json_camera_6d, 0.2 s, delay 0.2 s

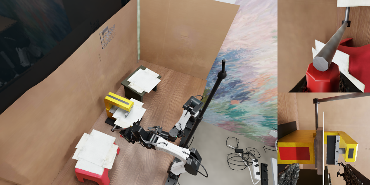R 76 282 1282, -94 -26 20, 0 -61 -79, 54. L -109 274 1144, -77 0 64, 46 70 55, 29. Camera 1367, 0 -61 -79
{"right": {"position": [0.076, 0.282, 1.282], "rotation": [-0.329, 0.748, -0.576, -0.001, -0.610, -0.792], "gripper": 0.054}, "left": {"position": [-0.109, 0.274, 1.144], "rotation": [0.449, -0.718, 0.532, 0.459, 0.696, 0.552], "gripper": 0.029}}

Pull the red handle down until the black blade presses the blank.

{"right": {"position": [0.076, 0.282, 1.282], "rotation": [-0.327, 0.749, -0.577, 0.000, -0.610, -0.792], "gripper": 0.054}, "left": {"position": [-0.072, 0.325, 1.180], "rotation": [0.445, -0.709, 0.546, 0.446, 0.705, 0.552], "gripper": 0.028}}
